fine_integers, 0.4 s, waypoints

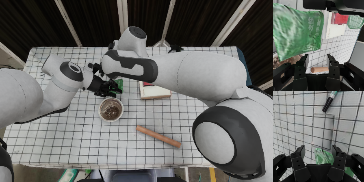R 603 100 115, -6 45 -89, 5 -89 -46, 58. L 500 57 122, -11 -71 -69, 15 -70 70, 40. Camera 218 -32 838, 38 -2 -93, -2 -100 1
60302,9958,11493,-26671,-805,683,5830,49983,5713,12155,23389,1173,-2086,3958

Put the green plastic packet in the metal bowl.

52059,10789,11327,-27026,-209,1617,5828,43622,7469,13562,22847,1456,-1952,3956
